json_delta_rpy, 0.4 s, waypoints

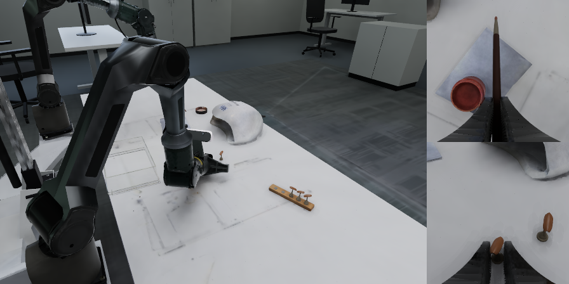R 358 -64 9, 59 67 -45, 75 -67 -1, 10. L 350 227 152, 13 -28 -95, -89 -45 1, 6. Camera 58 -661 458, 42 76 -50, 88 -48 0

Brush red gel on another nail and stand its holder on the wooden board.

{"right": {"position": {"x": 0.3, "y": -0.8, "z": 27.2}, "rotation": {"roll": -0.1, "pitch": 0.0, "yaw": -0.4}, "grip": 0.02}, "left": {"position": {"x": 15.8, "y": -52.3, "z": -0.6}, "rotation": {"roll": 0.2, "pitch": -0.1, "yaw": -4.0}, "grip": 0.00}}
